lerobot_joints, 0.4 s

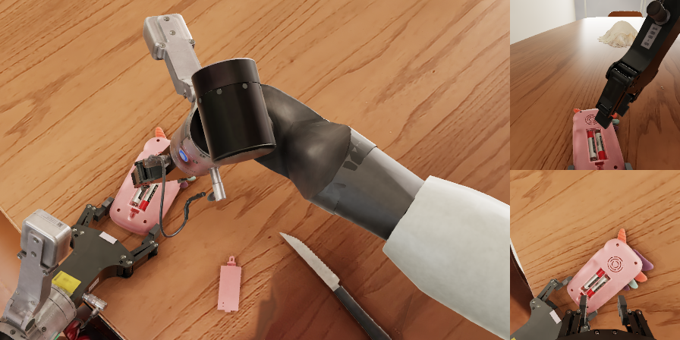R joints 62 -7 -78 -62 124 47 -53, 409 202 77, 9 38 -92, 49 -82 -29, 39. L joints 36 11 -10 -107 -7 3 -24, 362 243 19, 88 -30 -38, -33 -94 0, 63. Camera 109 32 844, 39 8 -92, 19 -98 0
{"right_j1.pos": 62.1, "right_j2.pos": -6.6, "right_j3.pos": -78.0, "right_j4.pos": -61.8, "right_j5.pos": 123.8, "right_j6.pos": 47.2, "right_j7.pos": -53.1, "right_grip.pos": 55, "left_j1.pos": 35.8, "left_j2.pos": 11.2, "left_j3.pos": -10.1, "left_j4.pos": -106.7, "left_j5.pos": -6.7, "left_j6.pos": 3.0, "left_j7.pos": -24.0, "left_grip.pos": 90}

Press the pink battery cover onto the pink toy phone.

{"right_j1.pos": 74.4, "right_j2.pos": -3.6, "right_j3.pos": -92.1, "right_j4.pos": -64.3, "right_j5.pos": 92.2, "right_j6.pos": 63.7, "right_j7.pos": -10.9, "right_grip.pos": 57, "left_j1.pos": 35.8, "left_j2.pos": 11.2, "left_j3.pos": -10.1, "left_j4.pos": -106.7, "left_j5.pos": -6.7, "left_j6.pos": 3.0, "left_j7.pos": -23.9, "left_grip.pos": 75}
